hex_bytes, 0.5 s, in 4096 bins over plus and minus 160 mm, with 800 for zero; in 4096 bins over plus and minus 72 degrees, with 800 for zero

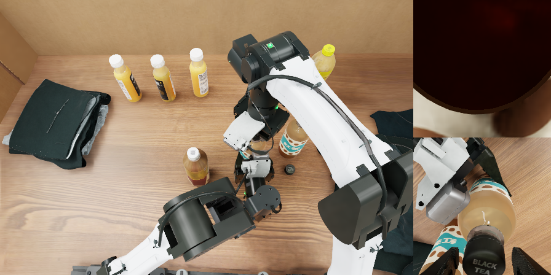R 89 552 286, 1 100 -2, -75 2 66, 45. L 86 686 300, -5 4 100, 100 2 5, 56. Camera 752, -5 89 45, 100 6 0

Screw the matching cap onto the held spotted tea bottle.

8027F37FF8038097F99FF80080080080080080086A
